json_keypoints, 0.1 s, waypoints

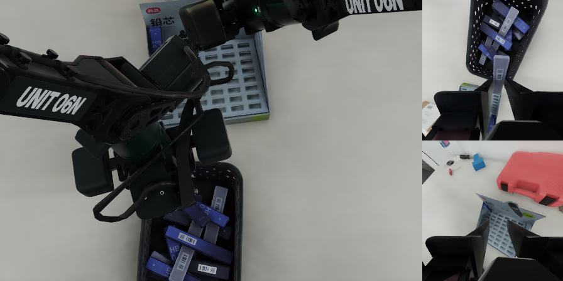R 460 -40 179, 42 50 -76, 53 -81 -24, 32. L 256 32 123, 5 -20 -98, -20 96 -20, 18. Camera -13 -13 838, 40 -2 -92, -2 -100 1
{"right": {"points": [409.2, -99.2, 270.2, 445.8, -18.4, 185.4, 473.5, -60.9, 172.8]}, "left": {"points": [250.2, 55.8, 240.5, 252.4, 50.4, 119.2, 259.8, 14.3, 126.8]}}

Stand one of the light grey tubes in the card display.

{"right": {"points": [385.9, -118.2, 270.2, 407.5, -22.6, 196.1, 443.5, -58.0, 179.9]}, "left": {"points": [273.7, 81.1, 247.9, 265.3, 63.7, 129.0, 273.5, 45.8, 132.7]}}
